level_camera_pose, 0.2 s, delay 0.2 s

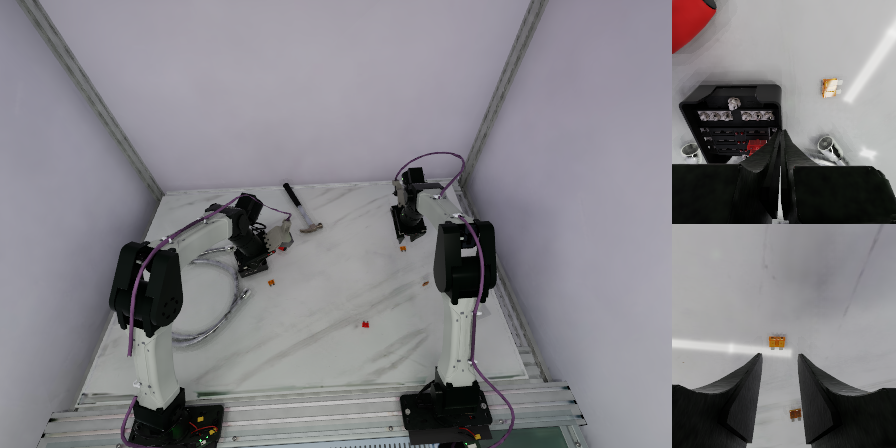R 210 793 569, -3 95 32, 99 -1 14, 36. L -252 798 472, 22 97 10, 37 1 -93, 2. Camera 842, -1 78 62, 100 1 0
R552698392497595532599499514036 L437699368522597510537501407002

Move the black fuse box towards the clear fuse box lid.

R552698392497595532599499514035 L453691357526597499477505403000
